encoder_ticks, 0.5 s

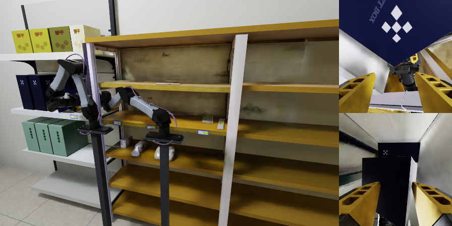R joints 68 163 126 45 -2 90, 278 458 112, 34 93 15, 5 14 -99, 59. L joints 90 102 51 -64 79 51, 160 463 108, 98 -7 -17, 12 -45 89, 73. Camera -828 -508 359, 92 28 -26, 28 -96 0
2816,3901,3487,2562,2023,3073,59,3076,3208,2633,1317,2945,2627,73

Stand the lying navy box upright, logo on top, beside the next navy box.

2819,3901,3484,2581,2021,3074,58,3069,3204,2626,1345,2947,2602,74
